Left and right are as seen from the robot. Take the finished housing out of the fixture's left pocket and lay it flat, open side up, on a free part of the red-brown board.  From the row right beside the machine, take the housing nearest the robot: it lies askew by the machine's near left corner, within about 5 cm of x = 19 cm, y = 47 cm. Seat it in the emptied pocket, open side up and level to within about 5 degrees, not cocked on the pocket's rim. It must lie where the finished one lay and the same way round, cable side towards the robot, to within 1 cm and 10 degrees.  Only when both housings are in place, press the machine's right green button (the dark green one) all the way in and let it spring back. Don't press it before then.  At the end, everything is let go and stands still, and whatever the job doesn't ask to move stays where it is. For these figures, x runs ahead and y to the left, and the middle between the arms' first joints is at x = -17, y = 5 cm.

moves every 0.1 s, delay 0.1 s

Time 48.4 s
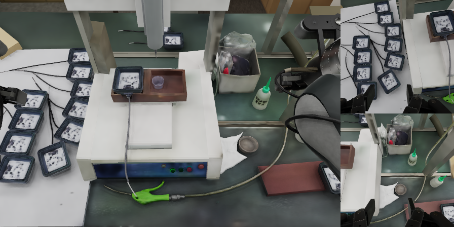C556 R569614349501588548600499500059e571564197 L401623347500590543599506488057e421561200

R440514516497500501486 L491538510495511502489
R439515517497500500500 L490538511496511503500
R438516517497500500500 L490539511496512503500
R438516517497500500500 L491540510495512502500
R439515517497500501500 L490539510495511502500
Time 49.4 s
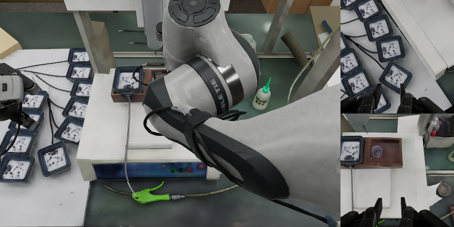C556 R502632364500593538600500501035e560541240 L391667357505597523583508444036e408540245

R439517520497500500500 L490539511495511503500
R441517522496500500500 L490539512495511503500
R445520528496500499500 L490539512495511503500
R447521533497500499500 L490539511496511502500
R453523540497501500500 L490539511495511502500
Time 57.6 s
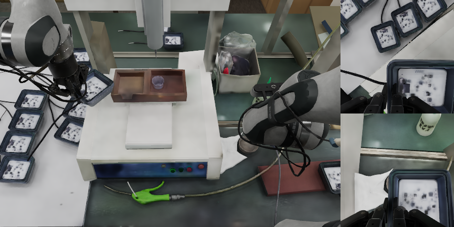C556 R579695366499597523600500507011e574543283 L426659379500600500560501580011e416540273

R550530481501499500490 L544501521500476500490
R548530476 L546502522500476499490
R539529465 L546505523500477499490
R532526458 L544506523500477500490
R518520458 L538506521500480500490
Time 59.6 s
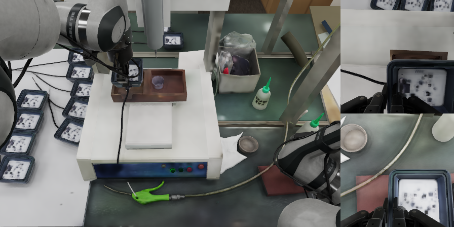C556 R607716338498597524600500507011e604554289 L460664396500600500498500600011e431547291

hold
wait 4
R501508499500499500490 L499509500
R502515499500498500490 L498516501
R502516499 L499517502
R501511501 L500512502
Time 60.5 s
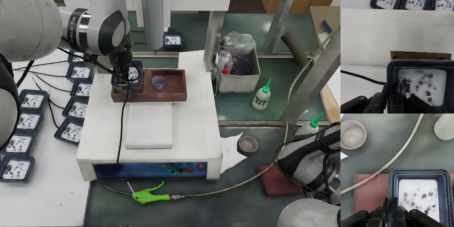C556 R608720337498597524600500509011e608557291 L459668396500600500498500600011e431547292

R500506500 L501507501
R500507500 L500508501
R501505500 L500507501
R501504500 L500506501
R500504500 L500506501
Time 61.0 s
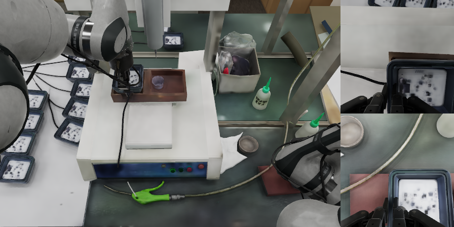C556 R608724338498597524600500509011e611561294 L460672396500600500498500600011e432549294

R500506499 L500508501
R501507500 L501509501
R501504500 L501505501
L500502501
hold
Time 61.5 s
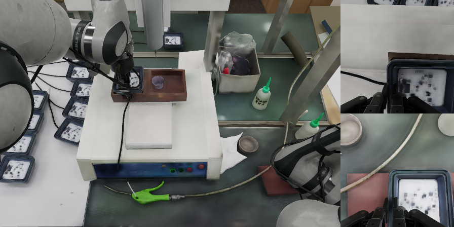C556 R608726338498597524600500509011e613563296 L460674396500600500498500600011e433549295

hold
hold
hold
hold
hold
hold
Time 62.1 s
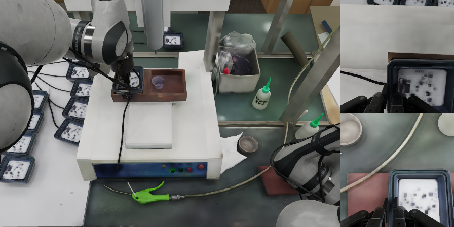C556 R608726338498597524600500509011e612563296 L460674396500600500498500600011e433549295

hold
R500500500500500501518 L500500501500500500519
R500500500500500501518 L500499501500500500519
R500499500500500500518 L500499501500500500519
R500499499500500500511 L500499498499500500510
R499495498 L500492498
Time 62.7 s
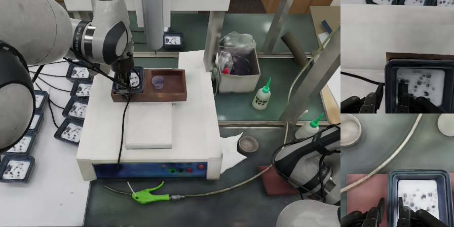C556 R608726338498597524600500509027e612563296 L460674397500600501498499600029e433549295

R500492498 L500487498
R500481496 L504475490501504501500
R500474495 L508469480502508503500
R500466503 L519482458504516505500
R499464512 L525500444505523506500
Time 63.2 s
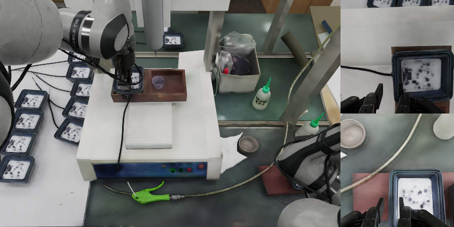C556 R608717337498597524600500509029e607555289 L463665392498600503508498600030e430546288

R498468516 L530513437506525506500
R499474512 L528509441507525506500
R500487506 L526504444507525507500
R500494503 L527506443507525506500
R499498501 L526513446507525506500
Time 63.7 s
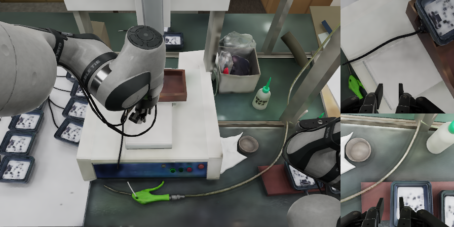C556 R608705343498597524600500509029e595546278 L479669362491598516554491584030e426540271

L525517451507525506500
L524523457508524506500
L525528461508524506500
L524536468507525506500
L524542473507525506500
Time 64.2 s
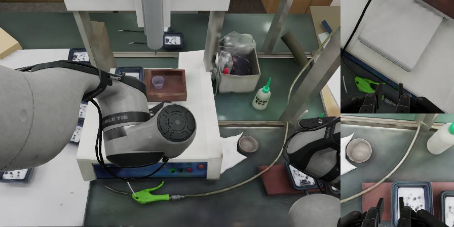C556 R608704343498597524600500509029e595545277 L493680338492594533587491548030e429540267

L523548480507525506500
L523552483508525506500
L521547490507520505500
L517540494506516503500
L510521500504510502500
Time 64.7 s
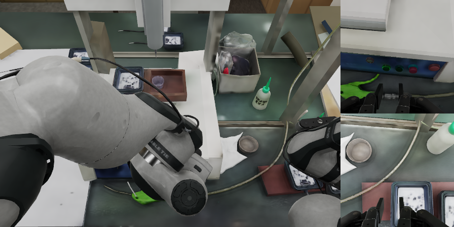C556 R608704343498597524600500509029e595545277 L505705327498590544600499506030e447548281

L504509501502505500500
L500500503
L499498502
L499499501
L499498501
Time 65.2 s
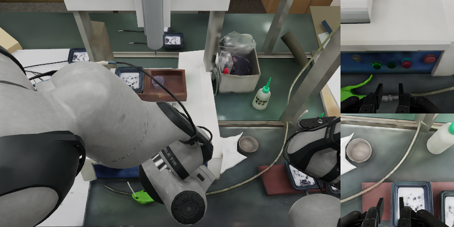C556 R608704343498597524600500509029e595545277 L507710326501589546600500498030e452552285

L499498501
L499498501
L499499501
hold
hold
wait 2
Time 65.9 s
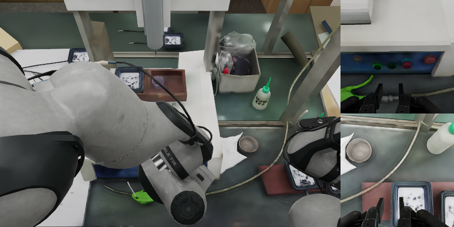C556 R608704343498597524600500509029e595545277 L506709327501588547600500499030e452552285

hold
L500503508500500500470
L500505514500500500470
L501507516500500500472
L502506509499500500483
L502503506500500500493
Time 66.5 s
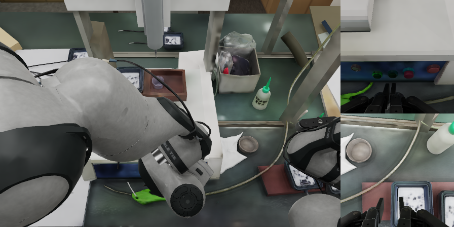C556 R608704343498597524600500509029e595545277 L506711331501588547600500499004e453553287

L502502507
L501503508
L501504506
L501503505
L501503506
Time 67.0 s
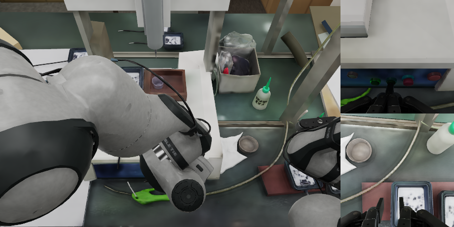C556 R608704343498597524600500509029e595545277 L506712334500588547600500499000e454554289

L501503507
L501503505
L500501505
L500501505
L500501505
L500501505
L500501505
L500501505
L500501505
L500501505
L500501506
L500501505
L500501505
L500501505
L500499501500500500540
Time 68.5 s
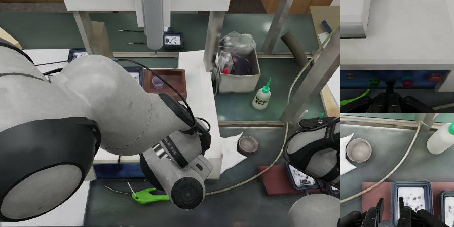C556 R608704343498597524600500509029e595545277 L507713335501588547600500499000e454555289

L500498497500500500540
L499490485500500501540
L499483474500500501540
L500477476501500500540
L499477486501500500540
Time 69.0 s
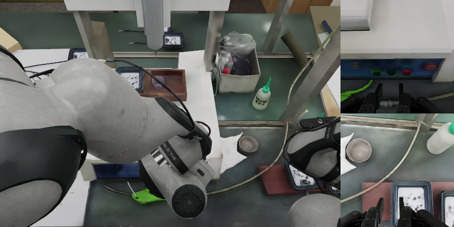C556 R608704343498597524600500509029e595545277 L507708328501588547600500499036e452552285

L498487495499500501540
L498494497499500501539
L500500498499500500530
L500501498500500500521
L500500500500500500511
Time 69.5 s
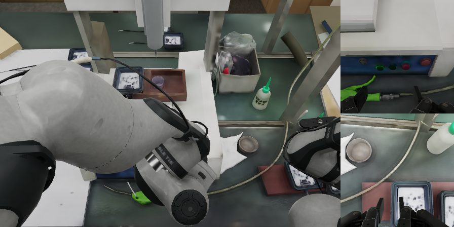C556 R608704343498597524600500509029e595545277 L506703326501588547600500499082e447548280

hold
hold
hold
hold
hold
hold
